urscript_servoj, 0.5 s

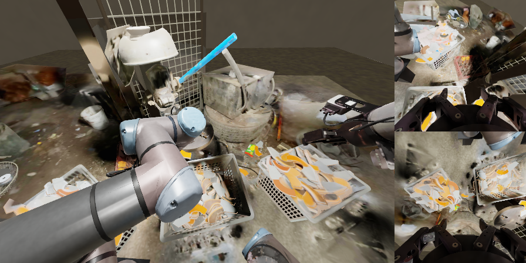R joints 44 -127 111 -95 -69 -41, 375 -369 688, 49 -1 -87, 2 100 0, 87. L joints 35 -102 108 -79 -61 22, 401 184 556, 25 48 -84, 94 8 32, 88. Camera 76 5 1016, 72 5 -69, 5 -100 -3
servoj([0.7626, -2.2200, 1.9359, -1.6558, -1.2118, -0.7130]) # right
rq_move(2) # right
servoj([0.6076, -1.7775, 1.8894, -1.3779, -1.0676, 0.3786]) # left
rq_move(0) # left

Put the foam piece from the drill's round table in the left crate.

servoj([0.5848, -1.2990, 1.5377, -1.2315, -1.0158, 0.6902]) # left
